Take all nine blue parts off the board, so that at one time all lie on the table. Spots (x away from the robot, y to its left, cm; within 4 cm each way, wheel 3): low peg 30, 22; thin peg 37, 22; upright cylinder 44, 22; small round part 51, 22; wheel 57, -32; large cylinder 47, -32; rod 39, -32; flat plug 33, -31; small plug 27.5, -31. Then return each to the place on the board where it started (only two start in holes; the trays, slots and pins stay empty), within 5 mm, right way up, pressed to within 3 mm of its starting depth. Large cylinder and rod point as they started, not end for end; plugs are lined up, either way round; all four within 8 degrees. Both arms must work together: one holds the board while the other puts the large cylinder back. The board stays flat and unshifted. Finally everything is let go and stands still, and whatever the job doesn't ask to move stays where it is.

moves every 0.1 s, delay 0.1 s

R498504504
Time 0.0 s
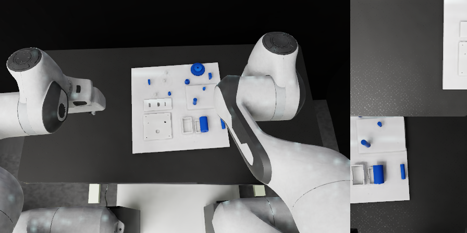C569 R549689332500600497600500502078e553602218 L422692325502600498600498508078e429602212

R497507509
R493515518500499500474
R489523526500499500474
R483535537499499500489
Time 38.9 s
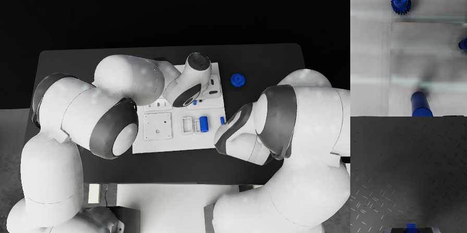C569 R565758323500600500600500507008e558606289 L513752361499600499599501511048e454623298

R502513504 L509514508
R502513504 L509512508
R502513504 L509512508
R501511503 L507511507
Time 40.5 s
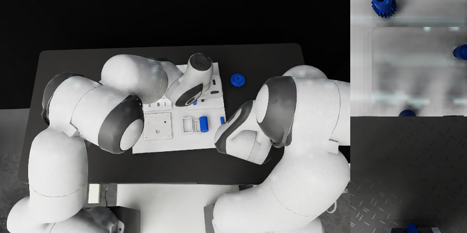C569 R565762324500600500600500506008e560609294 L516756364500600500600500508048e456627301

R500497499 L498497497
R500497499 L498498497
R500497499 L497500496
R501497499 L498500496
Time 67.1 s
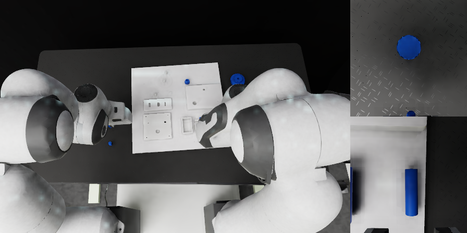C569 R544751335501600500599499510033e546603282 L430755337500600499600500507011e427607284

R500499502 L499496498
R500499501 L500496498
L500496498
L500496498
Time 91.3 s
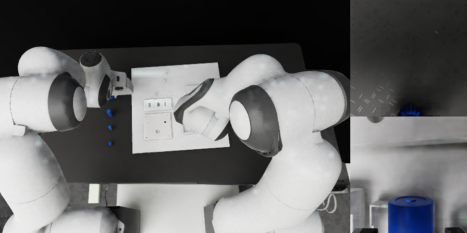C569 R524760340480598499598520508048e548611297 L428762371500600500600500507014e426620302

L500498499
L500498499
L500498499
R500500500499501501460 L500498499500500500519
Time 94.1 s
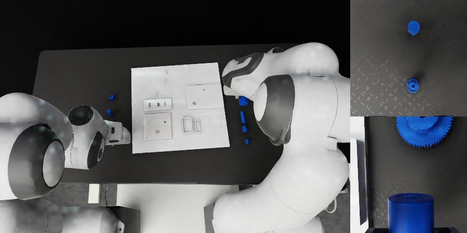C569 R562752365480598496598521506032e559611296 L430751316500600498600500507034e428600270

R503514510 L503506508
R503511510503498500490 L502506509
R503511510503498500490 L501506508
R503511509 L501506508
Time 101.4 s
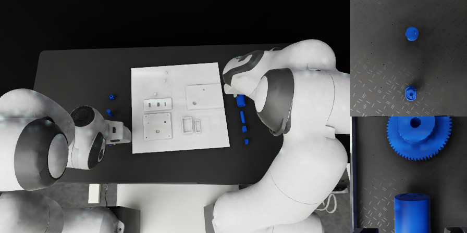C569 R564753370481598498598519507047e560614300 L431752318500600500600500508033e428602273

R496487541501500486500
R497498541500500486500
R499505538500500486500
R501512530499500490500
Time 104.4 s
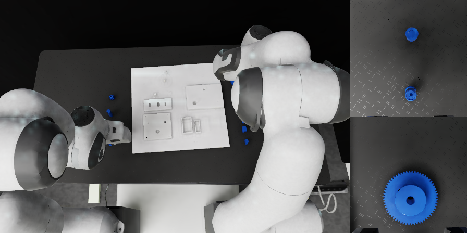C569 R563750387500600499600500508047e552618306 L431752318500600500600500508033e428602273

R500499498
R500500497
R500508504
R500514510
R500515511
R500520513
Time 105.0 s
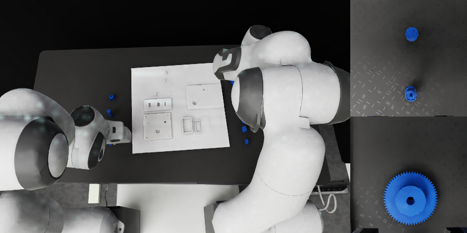C569 R563750387500600500600500508047e552618306 L431752318500600500600500508033e428602274

R500524516
R499526518
R499524517
R499523515
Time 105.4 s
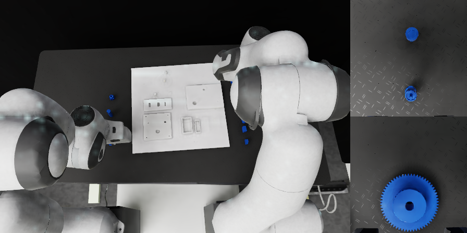C569 R563753388501600499600499508047e552620307 L431752318500600500600500508033e428602274

R498522514
R498521512
R498521512
R498521511
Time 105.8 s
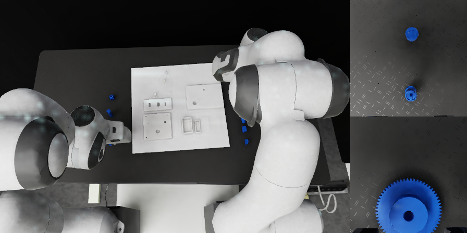C569 R563757389501600499600499508047e551622310 L431752318500600500600500508033e428602274

R498518511
R498515511
R498513511
R498511511
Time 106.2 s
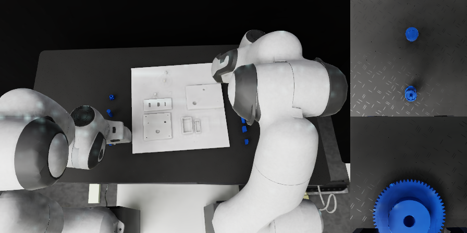C569 R563759389501600499600499508047e551624311 L431752318500600500600500508033e428602274

R499510510
R500509507
R501505504
R501502501
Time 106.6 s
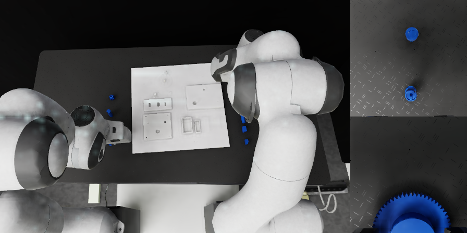C569 R562762392501600499600499508047e552626313 L431752318500600500600500508033e428602274

hold
R498496498
R498496498
R498496498
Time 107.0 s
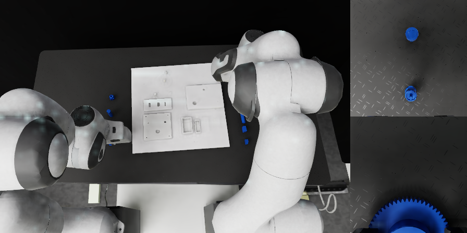C569 R563762392501600499600499507047e552627314 L431752318500600500600500508033e428602274

R499496498
R499496498
R500496498
R500496498
R500497497
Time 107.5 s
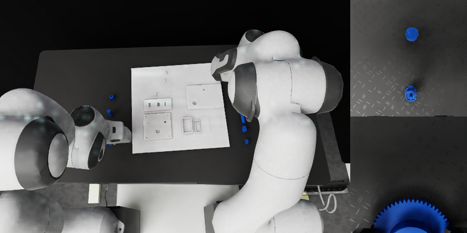C569 R562762392500600500600500507047e552627314 L431752318500600500600500508033e428602274

R500498497
R500499496
R500500496
R500500496
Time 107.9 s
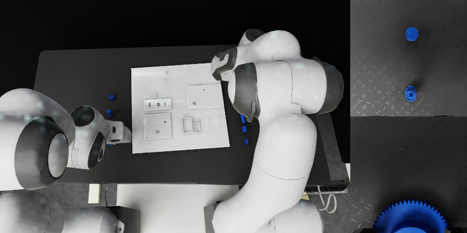C569 R562761392500600500600500508047e552627314 L431752318500600500600500508033e428602274

R500500497
R500499498
hold
hold
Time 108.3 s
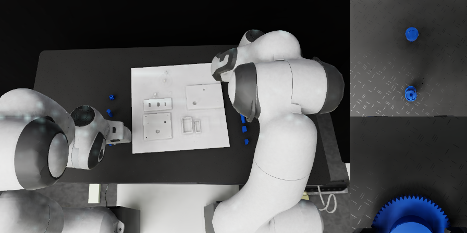C569 R562762392500600500600500508047e552627313 L431752318500600500600500508033e428602274

hold
hold
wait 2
R500501500500500500460
R500501500500500500460
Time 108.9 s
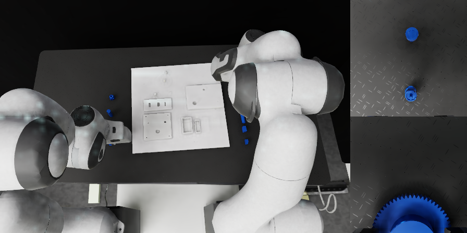C569 R562761392500600500600500508040e552626313 L431752318500600500600500508033e428602274

R500501500500500500467
R500501500500500500468
R500501500500500500468
hold
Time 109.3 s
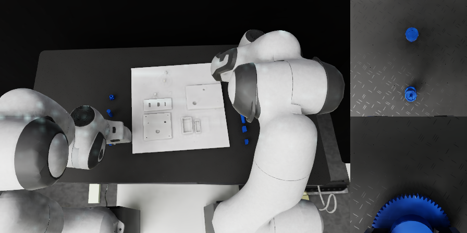C569 R562761392500600500600500508032e552626313 L431752318500600500600500508033e428602274

R500495500
R501489500
R498477501
R496465501
R479459505
R464458509
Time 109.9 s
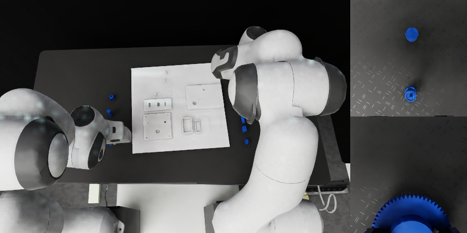C569 R561755393500600500600500508032e550623310 L431752318500600500600500508033e428602274

R447467514
R438478518
R434491521
R435499526
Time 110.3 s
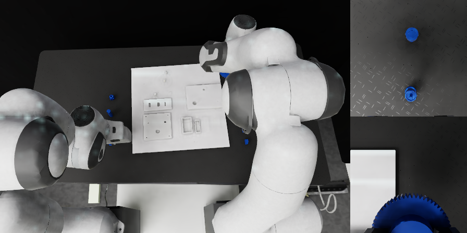C569 R546746395498600500600502509032e546619306 L431752318500600500600500508033e428602274

R440507528
R445514531
R458524529499502498490
R469532527499502497490
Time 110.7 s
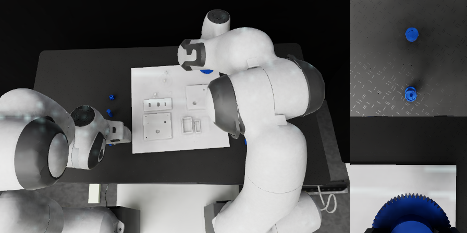C569 R526744398498600500600502509032e539621307 L431752318500600500600500508033e428602274

R484533522499501497490
R495530518499501497490
R500522515
R502513514
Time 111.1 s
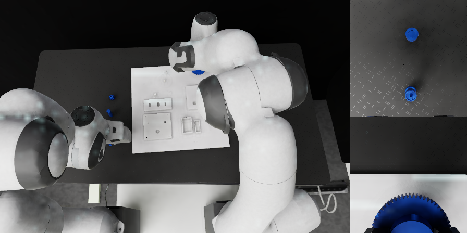C569 R519752401499600498600502509032e535627311 L431752318500600500600500508033e428602274

R502508513
R502505513
R502505512
R502505512
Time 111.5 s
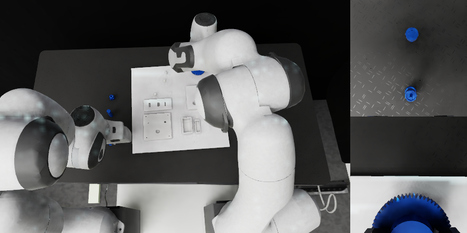C569 R519753401499600499600501509033e535628312 L431752318500600500600500508033e428602274

R502506510
R501506507
R500505504
R500502502
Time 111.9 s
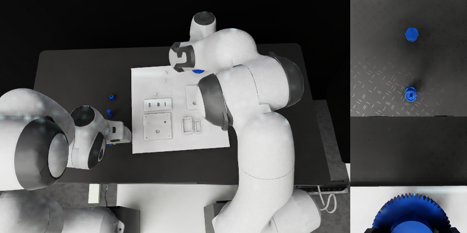C569 R520754404500600500600500507033e535630314 L431752318500600500600500508033e428602274

R499499500
R499497499
R499497498
R500497497
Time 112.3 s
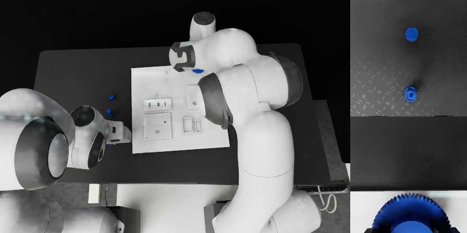C569 R519755405500600500600500507033e535631315 L431752318500600500600500508033e428602274

R500498497
R500498497
R500497498
R500497498
R500497498
R500497498
R500498498
R500498498
R501499498
R501500497
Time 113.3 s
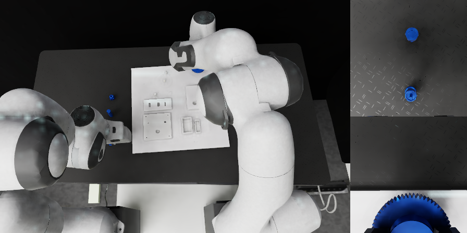C569 R519754405500600499600500507033e535631314 L431752318500600500600500508033e428602274

R501500497
R501500497
R501500498
hold
hold
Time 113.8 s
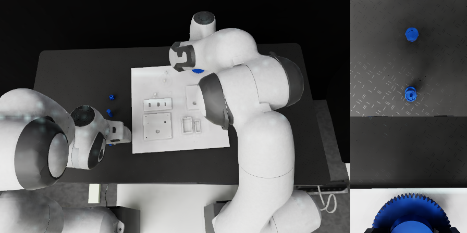C569 R519754404500600499600500507033e535630314 L431752318500600500600500508033e428602274

R500505500 L500507503
R500511500 L500514507
R500511500 L500514506
R500512502 L500519507
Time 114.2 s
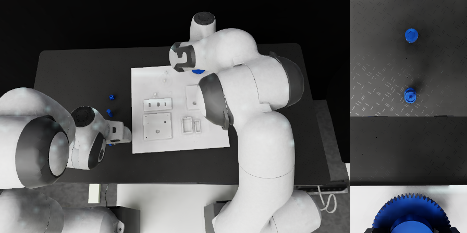C569 R520755403500600498600500507033e535630314 L431753318500600501600500508033e428602275

R499513504 L499520508
R499513505 L499520509
R499513506 L499517508
R499513507 L499516507
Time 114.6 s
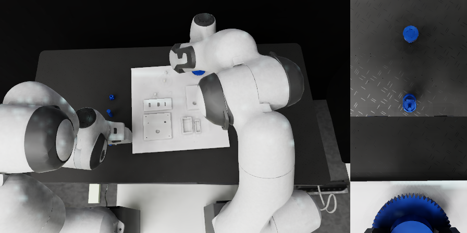C569 R520756402501600498600500507033e535630314 L431757319500600500600500508033e428605281

R499513507 L499514506
R499514507 L499514506
R499514507 L499514506
R498514508 L499514505
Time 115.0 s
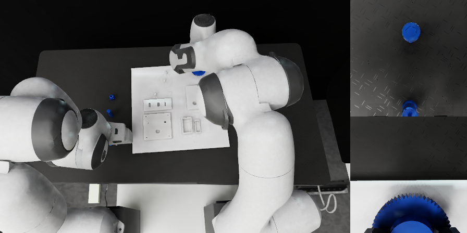C569 R520756402501600498600500507033e535630314 L431761319500600500600500508033e428608286

R498513508 L499511505
R498512508 L499508505
R498511508 L499506505
R498510508 L499504506
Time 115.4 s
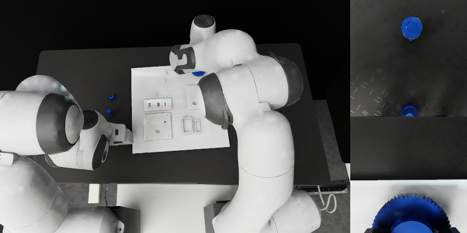C569 R520757402501600498600500507033e535631315 L431763319501600500600500508033e429610289

R498510507 L499503505
R498507507 L499503505
R498504506 L500503503
R499501506 L501502501
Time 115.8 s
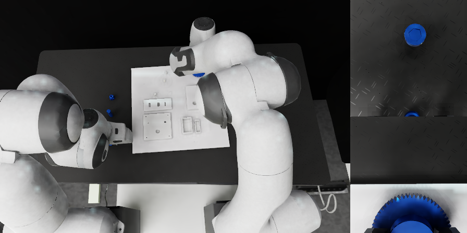C569 R520760403501600499600499508033e535632316 L430763321500600500600500508033e429610290

R499499504
R500499502
hold
hold
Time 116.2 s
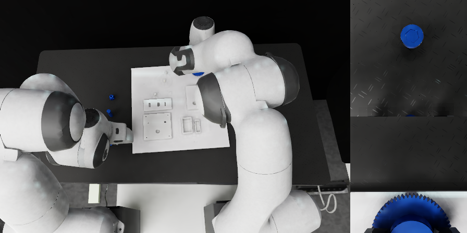C569 R519760404500600500600500508033e535633316 L431764321500600500600500507033e430611290

hold
hold
hold
hold
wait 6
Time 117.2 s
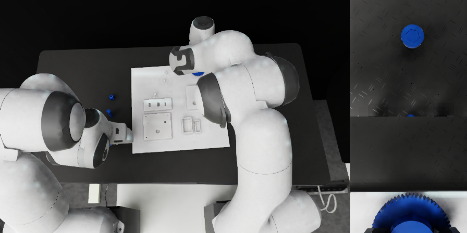C569 R519760404501600499600500508033e535633316 L431764321500600500600500507033e430611290

hold
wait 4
R499499499500500501518 L500499500500500499466
R499499499500500501518 L500499500500500499466
R499499499500500501517 L500499500500500499483
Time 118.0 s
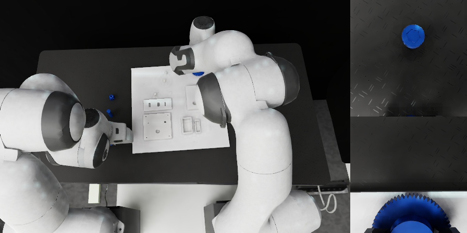C569 R520760404501600499600500507047e535633316 L431764321500600500600500508011e429611290

L500499499500500500489
L500499499500500500489
L500499499500501500489
L500499499
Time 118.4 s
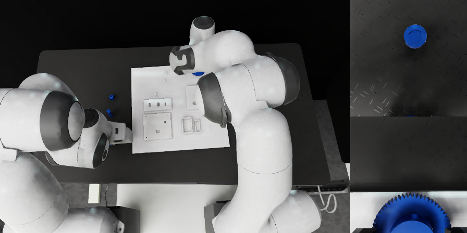C569 R520760404500600499600500507048e535633316 L430764321500600500600500508011e429611290

L500499499
R500493499 L500493499
R500487500 L500487499
R504478493 L503475501
R509472486 L505464502
R520474468 L518459513
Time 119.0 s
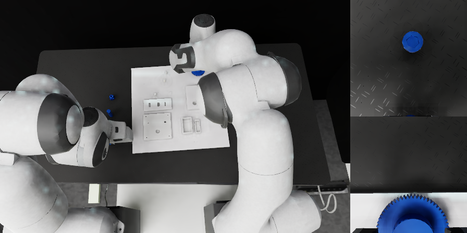C569 R519757405500600500600500507048e536631315 L431761322500600500600500508011e429609287

R530478450 L529458523
R539485435500499499486 L542466533
R543490428501499499486 L551476541
R545493425502499499495 L558488547
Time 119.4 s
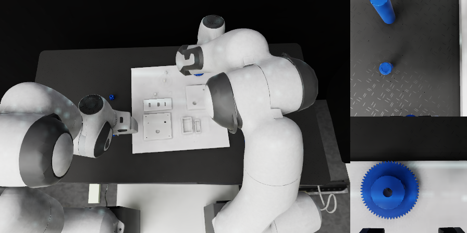C569 R527751395500600498600501508033e539623309 L438750328500600501600500506011e430602275

R545495425502499499508 L561498549
R545495426 L562505551
R544495427 L561512552497498500490
R543495428502499500500 L561517553497498500490
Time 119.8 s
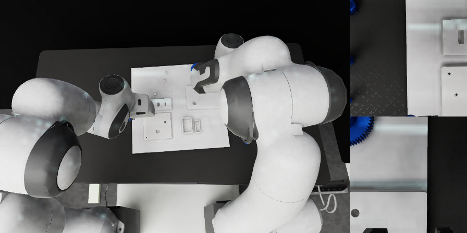C569 R541751376500600498600500508034e545614301 L454743342500600502600500506011e434603275

R542495429 L561520553497499500490
R540496432502498500500 L562522554497499500490
R538497435503499500500 L562523554497499500490
R532498444503499499500 L560525552497499501490
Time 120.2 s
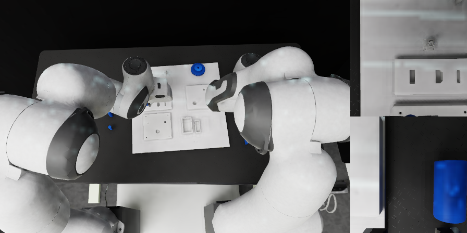C569 R555751358499600497600501510034e551608293 L470743357501600502600499507011e440608284

R527500452503499499500 L557528550
R518501466 L548534541
R512503476 L538539534
R506501486 L524540522
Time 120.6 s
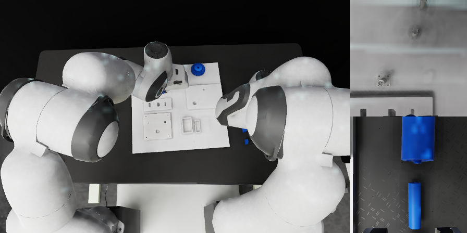C569 R564752344500600498599501511034e554606288 L486747371501600501600499507011e446616294

R502500492 L514538514
R500499496 L507530508
R500499497 L504522506
R500499497 L504516505
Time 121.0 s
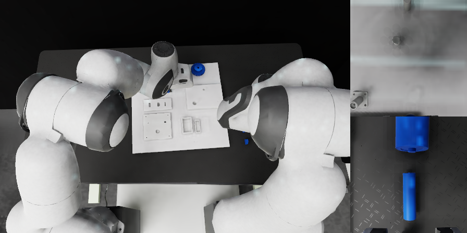C569 R565753343500600498599501511034e555606288 L488753374501600499600499508011e448622299

R500499497 L504514505
R499499496 L504514504
R499499497 L504514503
R499498498 L504512502
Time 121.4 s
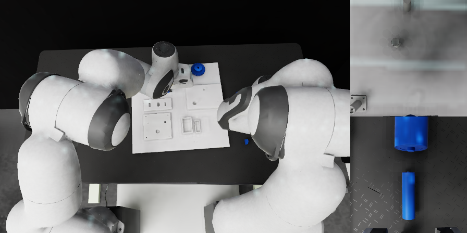C569 R565753343500600500599500511034e555606288 L488754374500600499600500508011e449623300

R499498500 L503508502
R499498501 L501503502
R499498501 L499498502
L499496501
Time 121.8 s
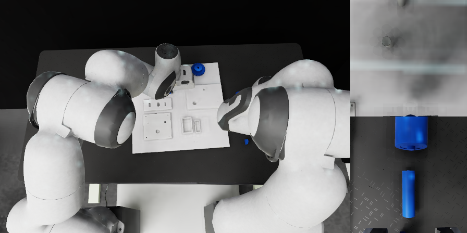C569 R565752343500600500599500511034e555605288 L489757375499600499600501508011e451625301

L499496499
L499497498
L499497498
L499497498
L499497497
L499497497
L499497497
L499497497
L499497497
L498498497
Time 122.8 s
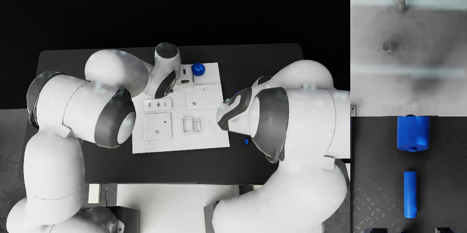C569 R565752343500600501599500511034e555605287 L489757376499600500600501508011e451625301

L498499497
L499499498
hold
hold
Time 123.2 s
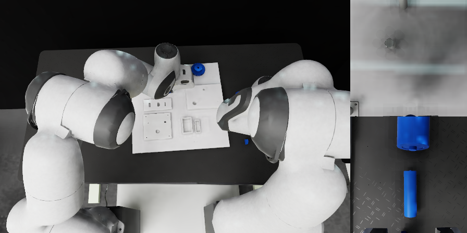C569 R565752342500600500599500511034e555605287 L489756375499600500600501508011e451625301

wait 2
R499508508 L500506500
R498514515500499500500 L500510500
R498515516 L500511501
R498521518 L501513501
R498525518 L501514503
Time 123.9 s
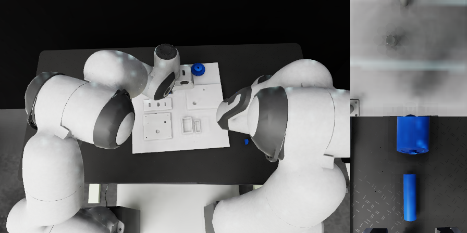C569 R565753344500600500599500511034e555606289 L489757374499600500600501508011e451624301

R498527517 L501515503
R499526516 L502515504
R500524513 L502515504
R500523511 L502514505
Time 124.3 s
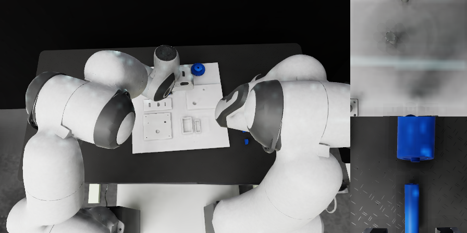C569 R564757346500600499599500511034e555609293 L489758374500600500600500508011e451625301

R500522509 L502513505
R500522509 L502513505
R501521509 L502513505
R501519509 L502512505
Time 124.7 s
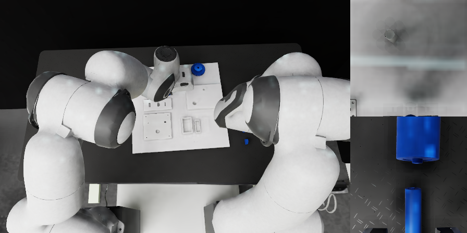C569 R564760346500600499599500511034e554611296 L489759373500600500600500508011e451625302

R501516509 L502512506
R501513508 L502511506
R501512508 L502511506
R501511508 L502510506
